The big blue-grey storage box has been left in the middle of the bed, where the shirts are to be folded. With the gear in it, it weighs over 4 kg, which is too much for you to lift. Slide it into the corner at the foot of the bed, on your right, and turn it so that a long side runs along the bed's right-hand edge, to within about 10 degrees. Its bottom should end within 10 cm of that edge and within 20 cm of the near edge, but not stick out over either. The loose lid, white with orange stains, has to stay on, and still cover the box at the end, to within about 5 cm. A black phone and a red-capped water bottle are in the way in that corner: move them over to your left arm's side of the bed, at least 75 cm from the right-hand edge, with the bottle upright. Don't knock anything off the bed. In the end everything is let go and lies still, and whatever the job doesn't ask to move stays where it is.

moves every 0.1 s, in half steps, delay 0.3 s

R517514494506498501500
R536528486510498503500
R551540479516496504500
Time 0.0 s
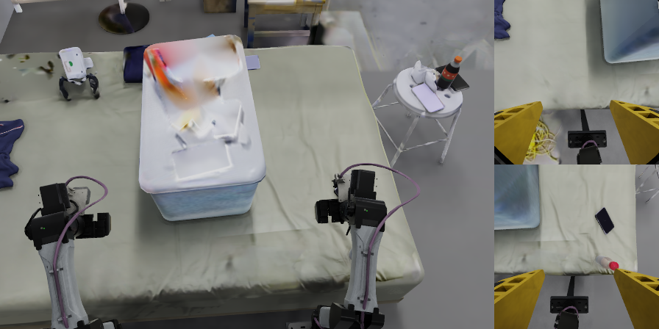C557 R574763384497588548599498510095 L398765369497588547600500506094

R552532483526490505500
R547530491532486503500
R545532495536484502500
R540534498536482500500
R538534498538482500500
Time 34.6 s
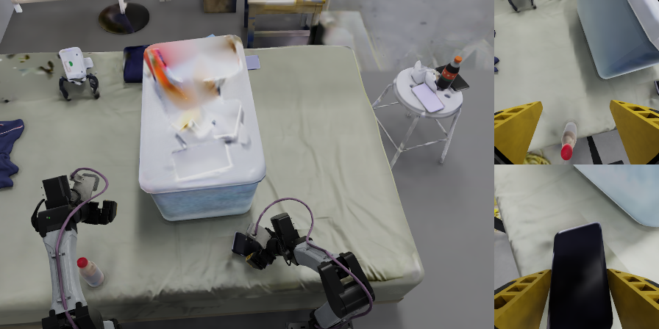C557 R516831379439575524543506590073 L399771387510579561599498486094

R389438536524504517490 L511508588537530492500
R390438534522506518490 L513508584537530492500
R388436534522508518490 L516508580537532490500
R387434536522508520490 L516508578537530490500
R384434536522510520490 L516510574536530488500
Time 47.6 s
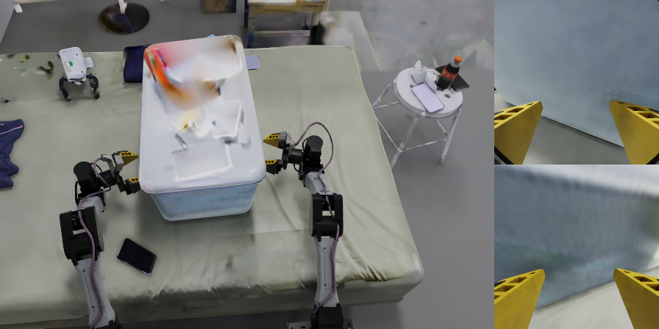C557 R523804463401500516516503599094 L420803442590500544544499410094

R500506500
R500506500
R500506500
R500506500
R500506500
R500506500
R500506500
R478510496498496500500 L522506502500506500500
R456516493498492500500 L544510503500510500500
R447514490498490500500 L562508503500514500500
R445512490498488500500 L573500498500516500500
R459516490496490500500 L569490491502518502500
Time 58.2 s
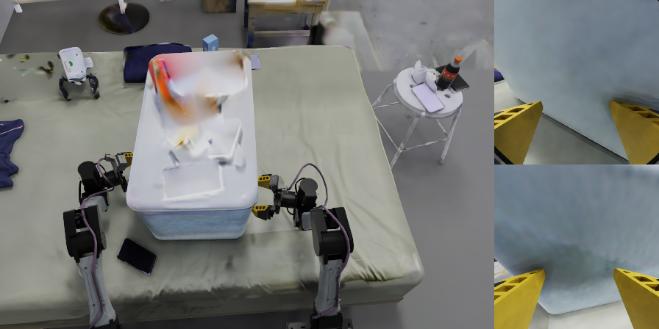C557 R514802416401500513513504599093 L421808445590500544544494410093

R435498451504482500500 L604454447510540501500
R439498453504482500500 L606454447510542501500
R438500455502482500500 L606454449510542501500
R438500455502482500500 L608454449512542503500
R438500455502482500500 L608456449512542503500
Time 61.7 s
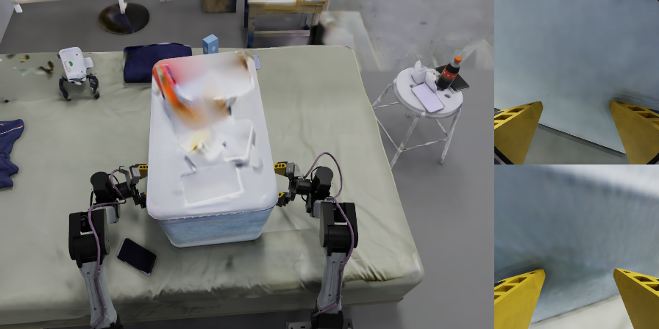C557 R528802429401499514514500599094 L435807430593501536536494407093

R478506478494496501500 L628462429512538501500
R476504477496496500500 L628464429512538501500
R472502479498494500500 L623462437514540502500
R477502473498494500500 L629462427512536501500
R475502473498492500500 L626462429512536501500
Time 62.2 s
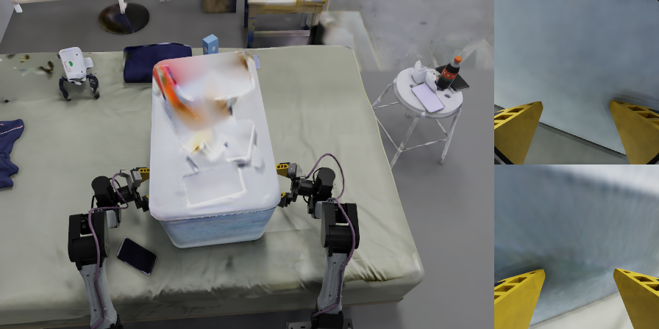C557 R529802429401500516516501599094 L436807428592501539539493408093

R475502475498492500500 L626462431512538501500
R468500476498490500500 L623462437514540502500
R479500470498492500500 L627462427514536502500
R477500469498490500500 L627462427514536502500
R475500469498490500500 L626462429514538502500
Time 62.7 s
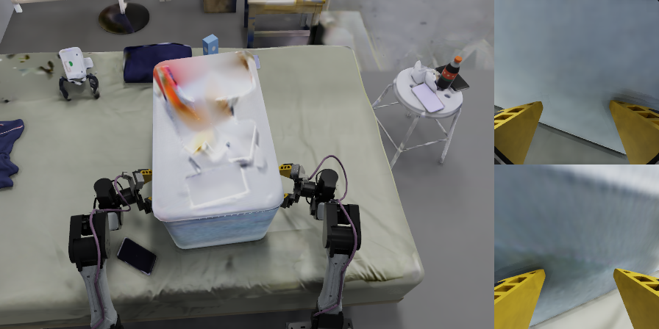C557 R532802429402500519519502598094 L439807426592501539539493408093

R484502466498490500500 L631462424514536502500
R475500467498488502500 L625462427514536502500
R471502467498488502500 L620462428514536502500
R482502464498488502500 L627462423514536502500
R476502463498486500500 L621462426514534502500
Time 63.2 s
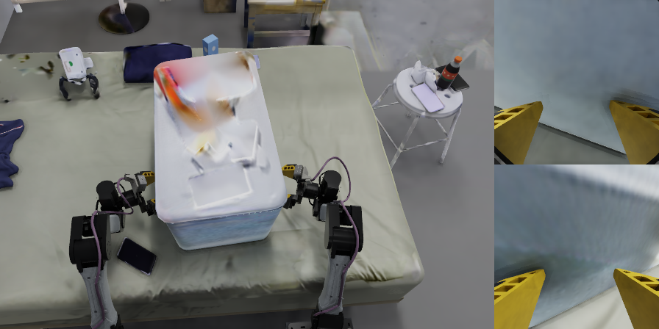C557 R534802428402500522522501597094 L441807424592501540540493409093

R486502458498488500500 L628464415514532502500
R500500500500500500500 L500500500500500500500
R500500500 L500500500500500500500
R494502501 L504498502
R494502501 L504498498
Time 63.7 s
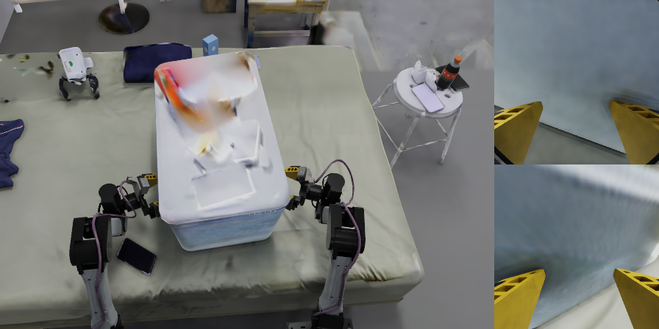C557 R537802427403500525525502597093 L443807422591502542542493409093

R494502501 L504498498
R494502501 L504498498
R513506511500504500500 L522484480506492501500
R532510522498508500500 L539472460512482501500
R538512524498510500500 L543468456514480502500
R555520532496516502500 L562454448516482504500
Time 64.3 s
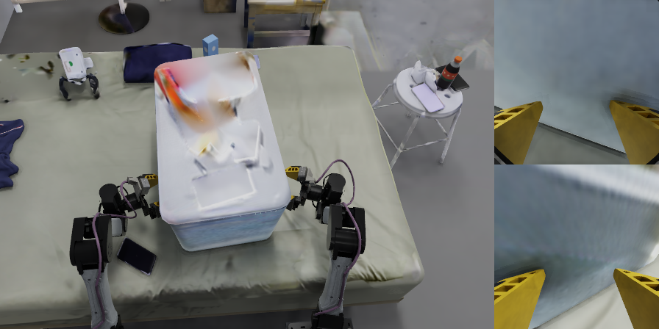C557 R538801427403500525525502597094 L443807422591502542542493409094

R568532538492520501500 L585450441518488504500
R561536533492518501500 L584450445518496502500
R562538537492520501500 L591452437520494502500
R564540541492522501500 L588458433518486502500
R552538536492520501500 L567460443516486500500
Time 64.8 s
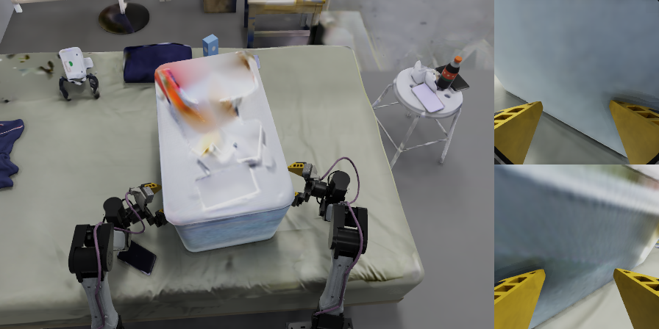C557 R541800430404499528528499596094 L445809416582505557557492418093

R549540533490520503500 L564460451516488500500
R547540533490522503500 L561462454516490500500
R552540538490522503500 L562462450514486500500
R556538538492524501500 L566462447514486500500
R556538538492524501500 L570464445514488498500
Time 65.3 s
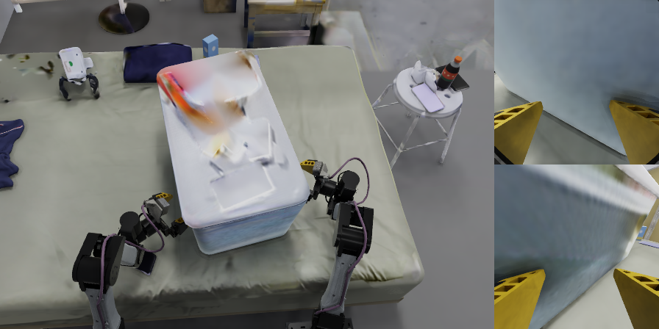C557 R551801435407499536536498593094 L457807407574506567567495426093

R554540538492524503500 L570464447514488498500
R543540531490518503500 L566466449514488498500
R530538521490514503500 L564464451512486497500
R505532507492508501500 L523472472512482497500
R482530496492502501500 L485480492513482495500
